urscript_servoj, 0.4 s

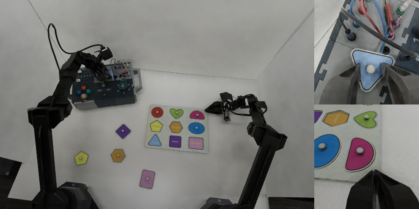R joints -18 65 -30 51 87 -131, 500 -272 16, -7 85 -52, 100 8 -1, 0. L joints 5 53 -40 -26 65 69, 618 267 104, 25 -37 -89, -82 -57 1, 31. Camera 61 -32 934, 44 3 -90, 9 -100 1
servoj([-0.3217, 1.1425, -0.5290, 0.8982, 1.5239, -2.2854]) # right
rq_move(255) # right
servoj([0.0847, 0.9237, -0.7020, -0.4623, 1.1341, 1.2021]) # left
rq_move(141) # left

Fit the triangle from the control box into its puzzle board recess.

servoj([0.0847, 0.9237, -0.7044, -0.4690, 1.1335, 1.2063]) # left
rq_move(134) # left
